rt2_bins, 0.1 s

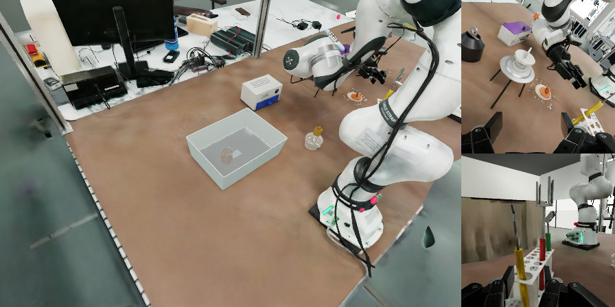R 285 -135 150, -78 63 0, 63 78 2, 42. L 418 140 207, 0 -89 -45, -81 -27 52, 78. Camera -57 1133 788, 48 -45 -76, -62 -78 7

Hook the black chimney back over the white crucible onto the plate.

0 125 128 128 131 129 129 134 128 128 128 128 128 128 31
